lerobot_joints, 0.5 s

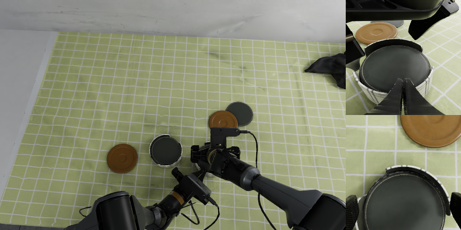R joints 46 100 -56 -33 36 70, 299 -83 58, 43 -1 -90, 1 -100 2, 99. L joints -69 114 -32 -32 -60 6, 233 -54 45, 71 -62 -34, -65 -76 1, 0. Camera 17 44 931, 43 1 -90, 5 -100 1
{"right_j1.pos": 45.7, "right_j2.pos": 99.8, "right_j3.pos": -55.5, "right_j4.pos": -32.9, "right_j5.pos": 36.4, "right_j6.pos": 69.9, "right_grip.pos": 99, "left_j1.pos": -69.3, "left_j2.pos": 114.0, "left_j3.pos": -32.2, "left_j4.pos": -31.7, "left_j5.pos": -60.4, "left_j6.pos": 6.0, "left_grip.pos": 0}

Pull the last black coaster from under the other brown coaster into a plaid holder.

{"right_j1.pos": 39.0, "right_j2.pos": 100.7, "right_j3.pos": -62.2, "right_j4.pos": -26.2, "right_j5.pos": 40.8, "right_j6.pos": 61.2, "right_grip.pos": 100, "left_j1.pos": -69.5, "left_j2.pos": 115.9, "left_j3.pos": -31.7, "left_j4.pos": -31.7, "left_j5.pos": -56.7, "left_j6.pos": 5.7, "left_grip.pos": 0}
